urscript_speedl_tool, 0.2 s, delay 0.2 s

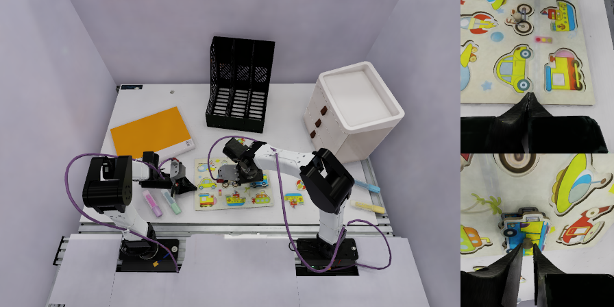R 84 922 428, -2 99 14, -13 -14 98, 12. L -154 933 394, 96 29 6, 9 -11 -99, 0. Camera 957, -2 86 51, 100 2 0

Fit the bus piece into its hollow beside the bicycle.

speedl(in_tool([-0.003, -0.012, 0.034, 0.08, -0.07, -0.01]), a=5) # right
rq_move(255) # right
speedl(in_tool([0.000, 0.001, 0.003, -0.02, 0.00, 0.01]), a=5) # left
rq_move(255) # left
